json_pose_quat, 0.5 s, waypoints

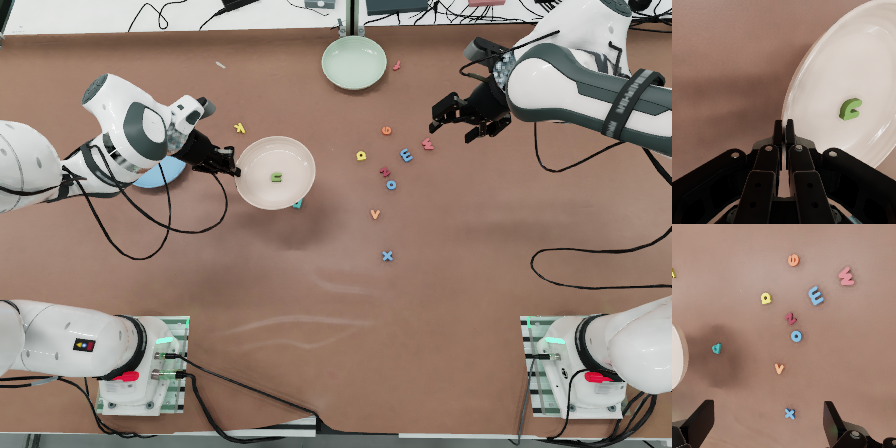R 411 -193 294, -1 42 -91, -3 -91 -42, 89. L 401 294 158, -2 -47 -88, 0 -88 47, 5. Camera -42 22 1037, 33 3 -94, 0 -100 -3
{"right": {"position": [0.411, -0.193, 0.294], "rotation": [0.213, -0.977, 0.015, 0.008], "gripper": 0.089}, "left": {"position": [0.401, 0.294, 0.158], "rotation": [0.244, 0.970, -0.002, -0.009], "gripper": 0.005}}

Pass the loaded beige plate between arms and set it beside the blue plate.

{"right": {"position": [0.409, -0.198, 0.295], "rotation": [0.210, -0.978, 0.009, 0.003], "gripper": 0.088}, "left": {"position": [0.387, 0.441, 0.153], "rotation": [0.247, 0.969, -0.008, 0.000], "gripper": 0.000}}
